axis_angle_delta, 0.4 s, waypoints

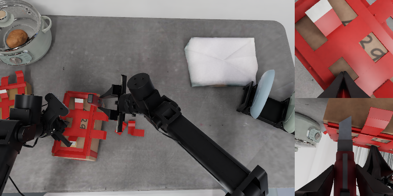R 355 108 215, 18 83 -52, -98 9 -20, 28. L 302 231 150, 27 -28 -92, -70 -71 1, 0. Camera 147 2 880, 32 -5 -95, -2 -100 5

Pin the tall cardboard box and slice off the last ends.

right position: -0.7 1.4 -1.5; rotation: 0.76 -0.62 -0.20 0.5; gripper: 0.0
left position: -1.7 1.2 -2.2; rotation: 0.58 0.81 0.11 6.8
